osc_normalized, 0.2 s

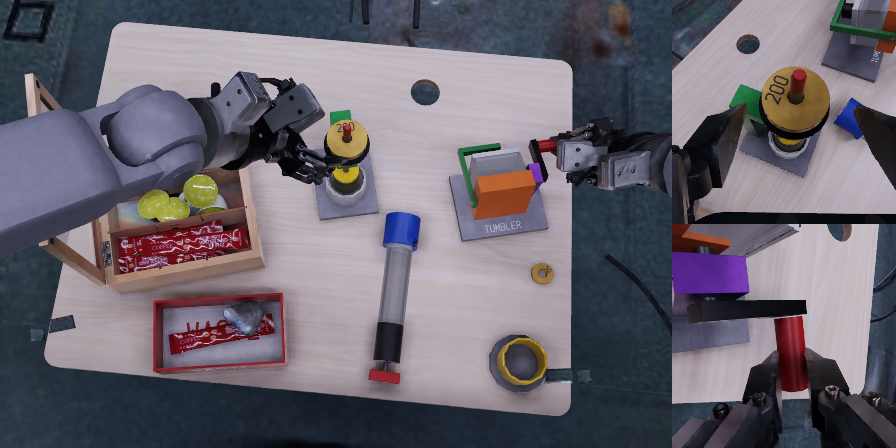R 639 -295 107, 42 37 -83, 84 20 51, 18. L 561 37 245, 38 -56 -74, -83 -56 0, 71. Camera 169 -5 1165, 29 3 -96, 9 -100 0

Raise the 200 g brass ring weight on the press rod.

[-0.061, -0.014, -0.110, 0.000, 0.000, 0.000, 1.00, 0.000, 0.000, 0.000, 0.000, 0.000, 0.000, -0.64]
